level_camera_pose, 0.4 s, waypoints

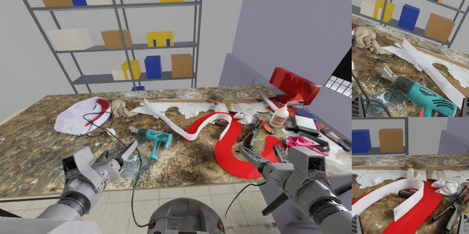R 297 403 314, 3 36 93, 100 0 -3, 119. L -231 405 328, 1 37 93, 94 -31 11, 119. Base. Camera 629, -2 62 79, 100 3 0
R574601328503536593600500497119 L442601332501537593594469511119 B500500500

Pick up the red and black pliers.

B518496500
